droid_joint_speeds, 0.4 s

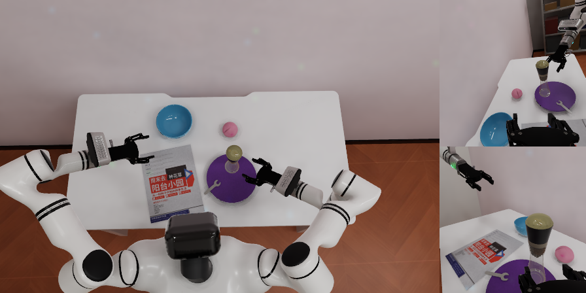R joints 47 77 -42 72 -93 -71 -2, 335 -172 154, 49 74 -46, 83 -56 0, 62. L joints -75 -61 54 -78 107 73 -6, 380 184 277, 35 -77 -53, -93 -26 -25, 62. Camera 10 -42 1392, 32 -1 -95, -2 -100 1

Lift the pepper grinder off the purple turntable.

[0.01, 0.06, 0.03, -0.04, 0.04, 0.04, 0.01, 0.00, -0.20, 0.03, 0.09, 0.01, 0.17, 0.01, -0.11, 0.00]
